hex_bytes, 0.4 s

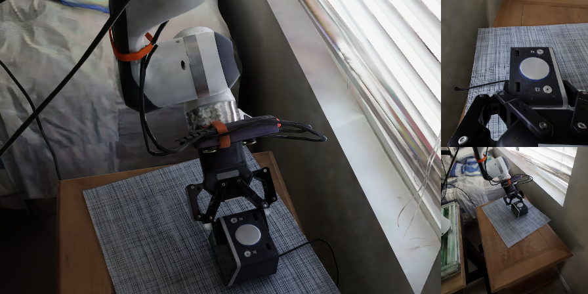R 34 740 574, 23 64 -73, -95 -1 -30, 77. Camera 788, 0 69 73, 100 0 0

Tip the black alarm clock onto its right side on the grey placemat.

8668057B98246557E4941
